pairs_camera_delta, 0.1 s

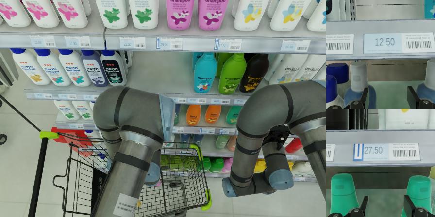R 429 13 969, 6 -79 62, 100 3 -5, 53. L -32 -7 994, 6 -79 61, 100 4 -5, 56. Camera 749, -2 -52 -85

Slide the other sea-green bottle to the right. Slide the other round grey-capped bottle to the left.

R: position x=-24 y=-1 z=+0 rotation rx=-1.5 ry=-0.1 rz=+0.1 | L: position x=+24 y=+2 z=-3 rotation rx=-1.5 ry=+0.0 rz=+0.0
